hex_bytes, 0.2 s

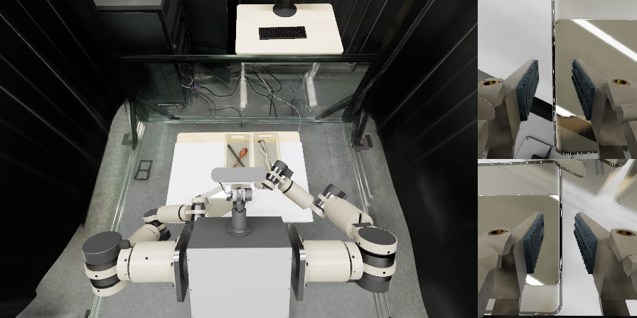R 33 1201 512, -25 89 39, 88 4 48, 26. L -191 1216 391, -8 97 23, 88 -4 48, 29. Camera 1303, -1 87 48, 100 1 0

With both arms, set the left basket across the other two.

800800800800800800A5A8057FC7E17F188E80599E
